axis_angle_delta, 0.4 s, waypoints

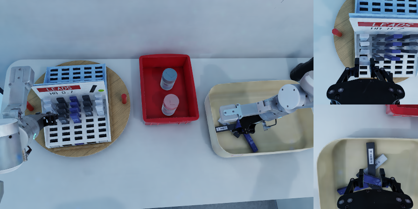R 533 -135 83, 3 25 -97, 99 13 6, 31. L 531 433 174, 50 4 -86, 8 -100 0, 19. Camera 300 203 868, 35 -10 -93, -3 -99 10

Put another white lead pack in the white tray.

right position: 0.2 0.2 -0.2; rotation: -0.53 -0.05 0.84 1.8; gripper: 3.0
left position: 0.0 0.0 0.0; rotation: 0.94 0.29 0.17 0.1; gripper: 0.7
